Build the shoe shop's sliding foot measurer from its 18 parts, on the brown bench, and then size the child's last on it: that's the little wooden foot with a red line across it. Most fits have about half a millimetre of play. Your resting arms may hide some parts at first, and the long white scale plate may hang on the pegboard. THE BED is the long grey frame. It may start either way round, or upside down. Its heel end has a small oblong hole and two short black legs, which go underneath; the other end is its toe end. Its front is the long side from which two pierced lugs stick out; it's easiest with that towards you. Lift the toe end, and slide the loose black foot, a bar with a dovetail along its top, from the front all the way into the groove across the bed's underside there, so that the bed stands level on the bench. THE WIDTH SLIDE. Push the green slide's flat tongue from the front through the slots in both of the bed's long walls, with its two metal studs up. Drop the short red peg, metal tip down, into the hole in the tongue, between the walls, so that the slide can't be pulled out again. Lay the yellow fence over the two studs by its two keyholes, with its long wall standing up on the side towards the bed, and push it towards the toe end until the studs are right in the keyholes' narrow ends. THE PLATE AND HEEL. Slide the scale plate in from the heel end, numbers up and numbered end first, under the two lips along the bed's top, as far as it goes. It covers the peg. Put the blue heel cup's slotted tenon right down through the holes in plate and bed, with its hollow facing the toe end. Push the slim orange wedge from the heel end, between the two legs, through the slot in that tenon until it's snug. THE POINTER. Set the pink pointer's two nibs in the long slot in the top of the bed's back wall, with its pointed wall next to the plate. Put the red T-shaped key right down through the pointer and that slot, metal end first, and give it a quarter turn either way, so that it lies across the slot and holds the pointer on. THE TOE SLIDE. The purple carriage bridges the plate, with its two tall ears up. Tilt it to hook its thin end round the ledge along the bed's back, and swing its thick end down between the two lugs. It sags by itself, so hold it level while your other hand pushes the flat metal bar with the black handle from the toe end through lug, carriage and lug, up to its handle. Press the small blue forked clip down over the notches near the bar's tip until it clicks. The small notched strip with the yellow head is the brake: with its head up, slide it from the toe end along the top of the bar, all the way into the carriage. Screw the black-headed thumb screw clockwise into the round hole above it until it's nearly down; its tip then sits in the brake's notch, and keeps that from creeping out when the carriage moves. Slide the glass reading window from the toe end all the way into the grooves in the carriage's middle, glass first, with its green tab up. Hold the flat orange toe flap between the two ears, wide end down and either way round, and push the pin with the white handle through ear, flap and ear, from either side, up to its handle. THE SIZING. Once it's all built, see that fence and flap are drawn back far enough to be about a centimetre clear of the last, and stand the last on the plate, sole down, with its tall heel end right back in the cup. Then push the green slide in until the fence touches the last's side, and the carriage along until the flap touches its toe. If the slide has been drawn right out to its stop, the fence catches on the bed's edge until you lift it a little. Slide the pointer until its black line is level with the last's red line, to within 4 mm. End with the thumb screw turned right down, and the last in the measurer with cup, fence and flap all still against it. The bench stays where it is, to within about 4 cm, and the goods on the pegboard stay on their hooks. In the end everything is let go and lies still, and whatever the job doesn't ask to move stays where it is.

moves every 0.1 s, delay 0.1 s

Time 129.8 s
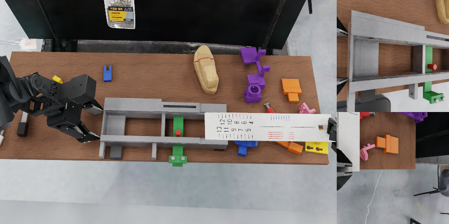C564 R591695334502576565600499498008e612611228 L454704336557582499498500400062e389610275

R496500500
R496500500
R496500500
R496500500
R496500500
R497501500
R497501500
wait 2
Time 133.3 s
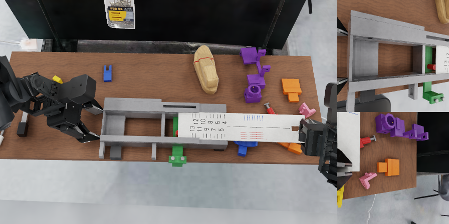C564 R574695333503576565600498497008e609617231 L454704336557582499498500400062e389610275

R465500500
R465500500
R465500500
R465500500
R465500500501499502493
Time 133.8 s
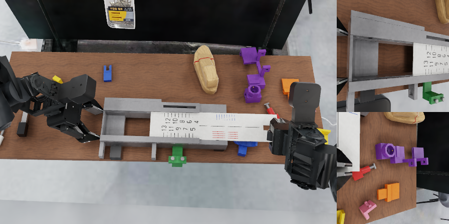C564 R557695334503576565600498497008e603624235 L454704336557582499498500400062e389610275

R465500499
R466500499
R477500500
R481500500e488511503
R481500500
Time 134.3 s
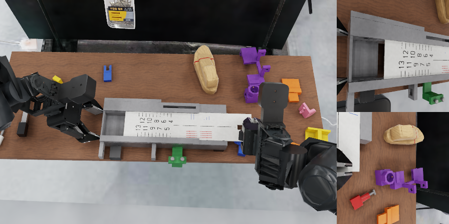C564 R543695334502576565600499498008e597629239 L454704336557582499498500400062e389610275

R478500499
R486500500
R488500500
R489500500
R489500500
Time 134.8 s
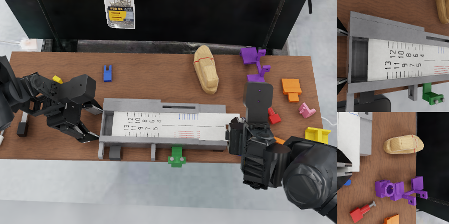C564 R536695334502576565600499498008e593633240 L454704336557582499498500400062e389610275

R492500501
R493500501
R493500501
R493500501
R493500500
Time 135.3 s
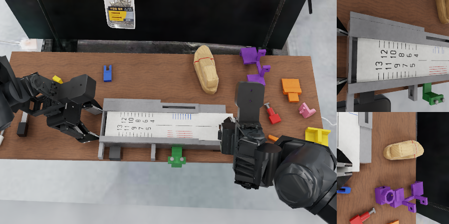C564 R533695334502576565600500498008e591634241 L454704336557582499498500400062e389610275

R495500500
R497500501
hold
hold
hold
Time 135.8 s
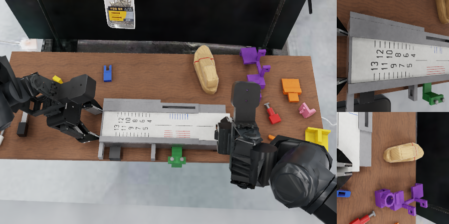C564 R531695334502576565600499498008e590635242 L454704336557582499498500400062e389610275

R500500500500500501519
R500500500500500501519
R501500500500501500515
hold
hold
hold
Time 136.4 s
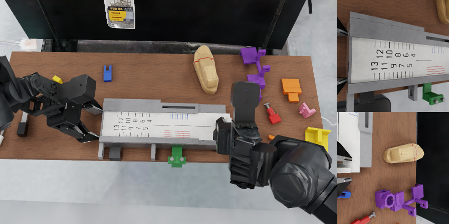C564 R531695334501576565600500498025e590635241 L454704336557582499498500400062e389610275

hold
R501486493
R501472485
R503472485506501500500
R505480485511502499500
R506498480514503498500
R506509479517504498500
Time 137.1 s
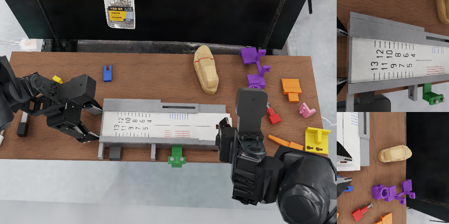C564 R532684329505567574600499495025e594634235 L454704336557582499498500400062e389610275

R505520474516504499506
R506522473516504499506
R507525473515504498507
R506525475514504499500
R503519483508503499500
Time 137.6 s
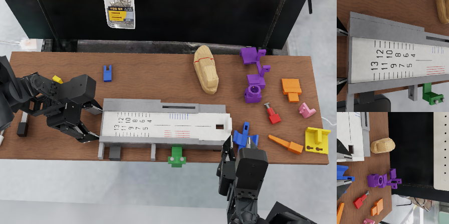C564 R535689319514538592599498486032e592640221 L454704336557582499498500400062e389610275

R503517487507502499500
R504510491512503499500
R504516488509503499500e482514484
R502512492505502499500
R503509497504502499500
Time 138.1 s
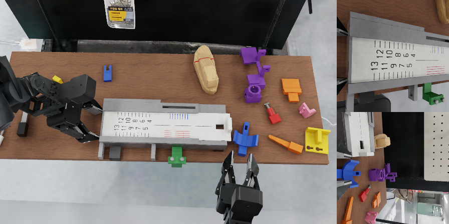C564 R536695314518521596598499481034e585646214 L454704336557582499498500400062e389610275

R504507501505502500500
R504508502506501500500
R503508502506501499500
R503508501505502499500
R502507501505502499500
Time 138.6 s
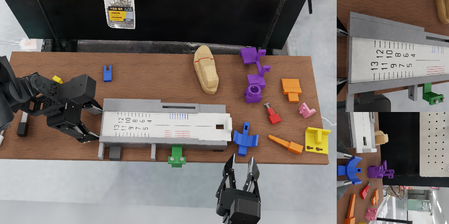C564 R538699314521511597598500479034e579650213 L454704336557582499498500400062e389610275

R502504501503501499500
R502502501
R501499502
R501499502
R501498502
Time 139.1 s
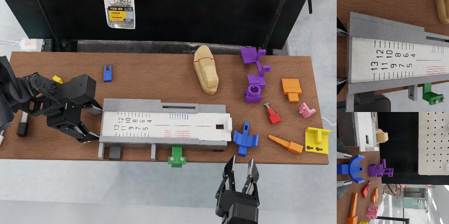C564 R538700314522508597597500478034e576651214 L454704336557582499498500400062e389610275

R501498502
R501498502
R501498502
R501498502
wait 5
R502506510
R503511518
R504511518
R502508515
R502507512
